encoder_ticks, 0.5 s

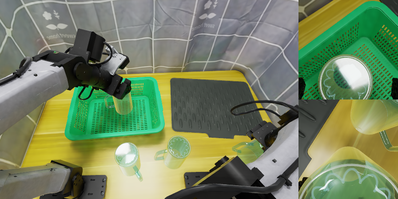R joints -60 48 38 -60 1 1, 86 -386 107, 16 -30 -94, -88 -48 1, 78. L joints -18 72 57 -38 10 13, 307 94 171, 49 -36 -80, -59 -81 0, 93. Camera -67 3 592, 59 -3 -81, -3 -100 2
1367,2590,2480,1364,2059,2056,78,1838,2872,2692,1619,2167,2199,93

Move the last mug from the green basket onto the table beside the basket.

1374,2574,2548,1278,2062,2063,94,1846,2912,2586,1769,2168,2202,87
